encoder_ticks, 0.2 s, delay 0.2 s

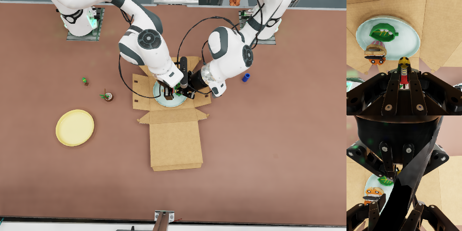R joints 19 37 34 -100 -20 139 -32, 446 12 114, 0 18 -98, 100 2 1, 67. L joints -23 23 -20 -122 -63 156 -74, 445 52 117, -1 -60 -80, 100 -1 -1, 13. Camera 838 29 927, -32 -1 -95, -2 100 0
2259,2474,2432,906,1824,3632,1689,67,1788,2313,1826,664,1333,3828,1208,13

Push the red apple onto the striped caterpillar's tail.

2253,2472,2431,898,1825,3634,1687,66,1790,2305,1828,658,1332,3825,1210,0
